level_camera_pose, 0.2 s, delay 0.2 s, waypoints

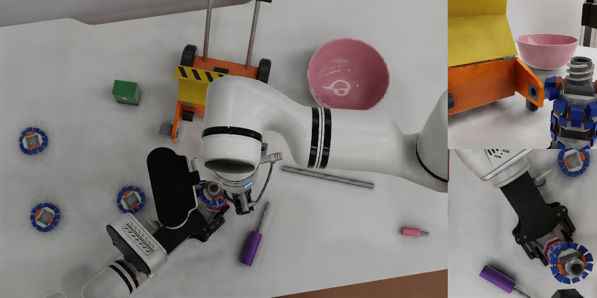R 23 817 150, 5 100 1, -24 0 97, 42. L -22 959 153, 66 39 64, 70 -1 -72, 47. Camera 975, 0 97 25, 100 0 0
R506704288505600501476500597042 L494740288566539564570499428047

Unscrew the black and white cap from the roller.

R519706286501600500475500597000 L494740288566539564569500428001
